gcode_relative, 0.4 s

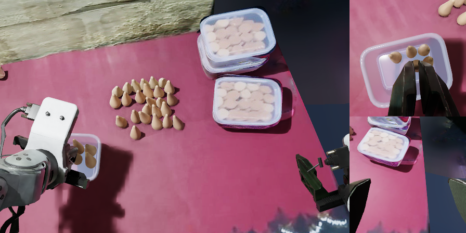R 306 -206 144, 77 23 -60, 29 -96 1, 82. L 324 169 57, 48 -15 -87, -27 -96 1, 5. Camera 115 3 746, 37 1 -93, 2 -100 0

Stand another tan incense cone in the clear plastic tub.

T2 G91 G1 X0.1 Y-1.5 Z-7.8 A0.0 B0.0 C0.0 S0.0
